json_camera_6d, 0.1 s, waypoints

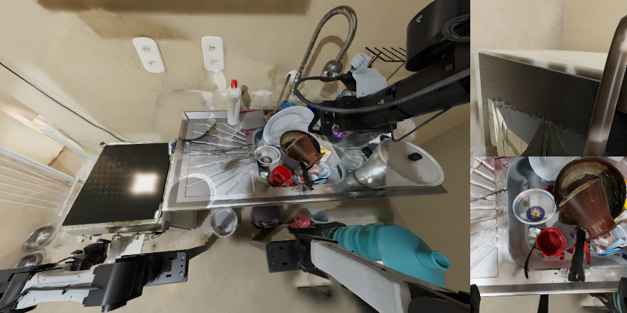R 239 -73 327, -7 7 99, 100 -4 8, 98. L -720 483 732, -27 -8 96, -11 -99 -11, 0. Camera 550, 3 -53 -85
{"right": {"position": [0.239, -0.073, 0.327], "rotation": [-0.047, -0.996, 0.072, 0.996, -0.042, 0.076], "gripper": 0.098}, "left": {"position": [-0.720, 0.483, 0.732], "rotation": [-0.956, 0.134, -0.260, -0.109, -0.988, -0.108], "gripper": 0.000}}

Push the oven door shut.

{"right": {"position": [0.239, -0.073, 0.327], "rotation": [-0.046, -0.996, 0.072, 0.996, -0.041, 0.076], "gripper": 0.098}, "left": {"position": [-0.720, 0.482, 0.733], "rotation": [-0.958, 0.131, -0.257, -0.105, -0.988, -0.116], "gripper": 0.000}}
